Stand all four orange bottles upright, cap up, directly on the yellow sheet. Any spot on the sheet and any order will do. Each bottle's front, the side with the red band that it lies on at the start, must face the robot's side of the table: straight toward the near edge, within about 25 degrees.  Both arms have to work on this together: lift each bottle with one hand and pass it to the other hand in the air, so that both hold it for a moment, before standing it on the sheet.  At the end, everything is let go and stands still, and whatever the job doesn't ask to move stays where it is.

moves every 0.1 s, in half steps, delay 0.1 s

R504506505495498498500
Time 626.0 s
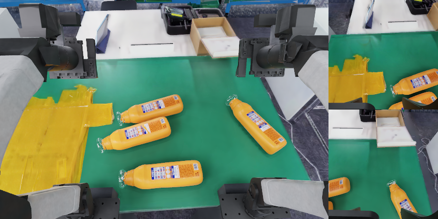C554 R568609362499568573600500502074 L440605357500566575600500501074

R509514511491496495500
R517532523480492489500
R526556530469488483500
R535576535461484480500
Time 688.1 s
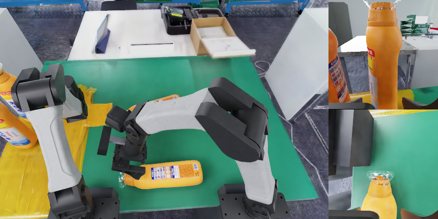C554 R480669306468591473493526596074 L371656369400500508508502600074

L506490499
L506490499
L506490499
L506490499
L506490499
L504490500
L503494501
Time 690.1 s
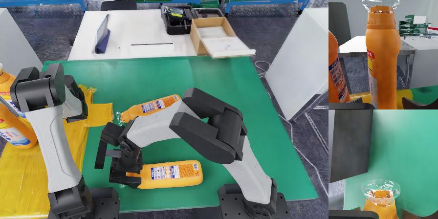C554 R477682301472592473491526596074 L372655369400500510510502600074

R501514493
R504508494
R505502496499504498460
R504502498497504499460
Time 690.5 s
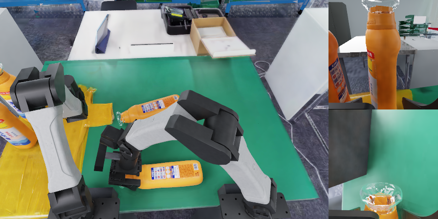C554 R476684300473592473492526596069 L372655369400500510510502600074

R504502498499504498460
R504502500499504498460
R504502500499504498460
R504502500499504498460
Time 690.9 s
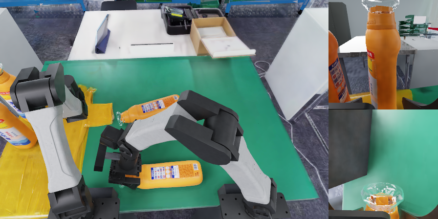C554 R476684300473592473492526596063 L372655369400500510510502600074

R504502500
R504502500
R511484504
R516466511
R519440518499506503490 L490490493500502500500
R516412526500508509490 L484482488500504500500
R506396534503510516490 L478478485
R493380549501516528490 L483456490503518501500
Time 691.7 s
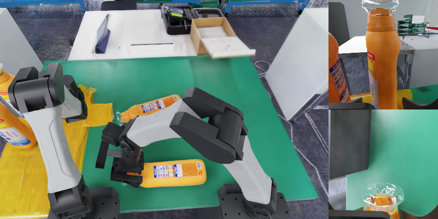C554 R479679302473592473495527596063 L372654368401500512512503599074

R487380556500522535490 L484440489501528502500
R482384563496528541490 L503430503501540502500
R477388567495530544490 L524426520503548501500
R481398556494526540490 L541444528500548500500
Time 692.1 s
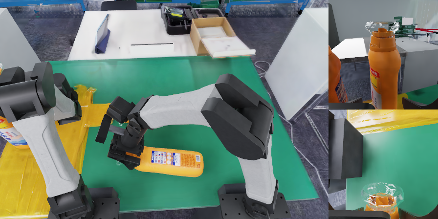C554 R474664313454586480502523597063 L373644366403500526526502597074

R485408546492524536490 L548458529500546500500
R487418536492518532490 L542474525498540501500
R491418534492516532490 L552480525498540501500
R492416541495516533490 L559480524497540499500
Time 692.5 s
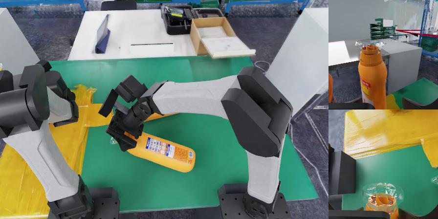C554 R469653324436576488511524596063 L379635369411500546546502589074

R491412543495516533490 L560480522497538499500
R493408544496514535490 L562478521500538500500
R491404545496514537490 L564482518500538500500
R491400545499512538490 L566490515498538501500
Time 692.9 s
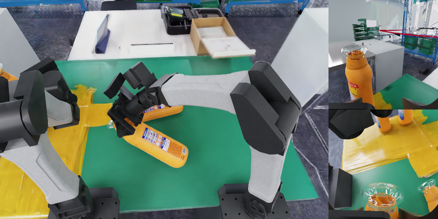C554 R466646333425565494516527595063 L388630371422501562562502578074

R496396545499512538490 L568492512497538499500
R499394546499510538490 L572494510496538500500
R500394546499508538490 L571492508497536499500
R501390548501508537490 L573494507498536501500
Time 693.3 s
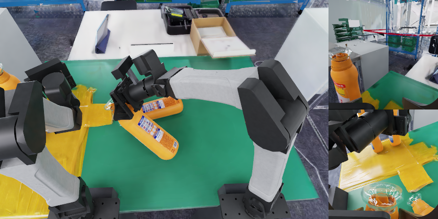C554 R463636343414551502519528594063 L399628372435501576576503565074

R501384548502506539490 L573496503498536501500
R503380547504506540490 L574502500496536500500
R506378548507504541490 L577502497496538500500
R511380545507502541490 L579502496498538501500
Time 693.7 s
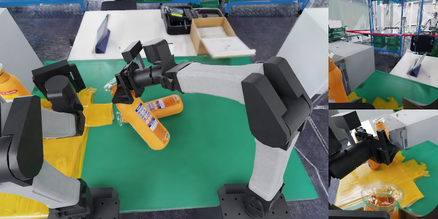C554 R462625355406533510520529593063 L412625371452502588588503548074

R514384542506502539490 L576504495498536501500
R518388540506500539490 L579510491496538500500
R520394541508498538490 L583510485496540500500
R522410534506496533490 L577510486496536502500
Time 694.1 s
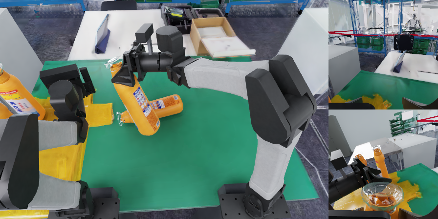C554 R462612363402513515518526595063 L423624370468502595595502532074

R525426533506494528490 L580510484496536502500
R525440533506494528490 L583516479494538501500
R524454529503494523490 L574516479494534501500
R526462524504494520490 L575514476496536502500
